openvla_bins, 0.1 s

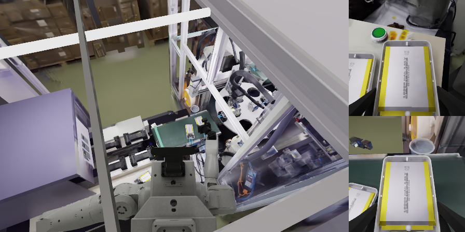R 240 75 1548, -28 -41 87, 95 -27 18, 68. L -202 557 1350, 63 -4 77, 58 69 -43, 68. Camera 1599, 0 -54 -84

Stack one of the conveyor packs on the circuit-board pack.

128 128 128 128 128 128 142 128 130 131 128 128 128 140
